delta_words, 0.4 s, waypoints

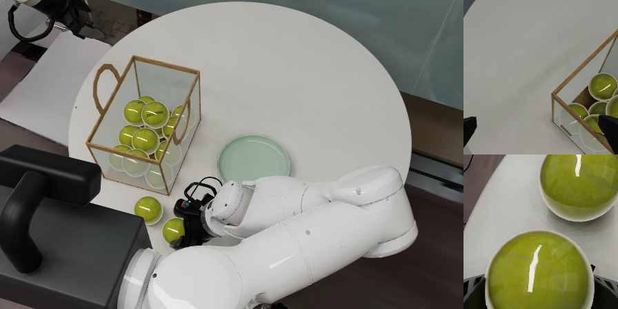R -116 1133 513, -56 81 17, 29 0 96, 63. L -307 858 900, 51 81 29, 48 0 -88, 87. Camera 1165, 1 84 54, 100 -1 0

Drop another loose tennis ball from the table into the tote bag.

R up 19 away 1 close 41 L right 0 tipaway 0 open 1
